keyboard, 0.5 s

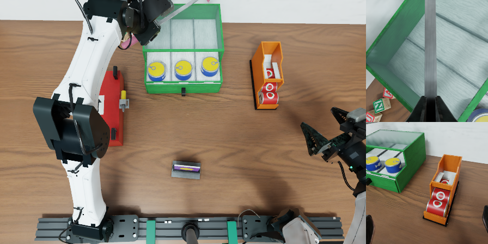R 357 549 195, -42 28 87, 90 -1 43, 94. L -72 576 491, 35 77 53, 61 24 -76, 10. Camera 785, 2 95 32, 100 -3 0

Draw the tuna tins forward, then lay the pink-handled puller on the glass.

R> x1 L> d25 f16 w12 k1 e3 l1 x10
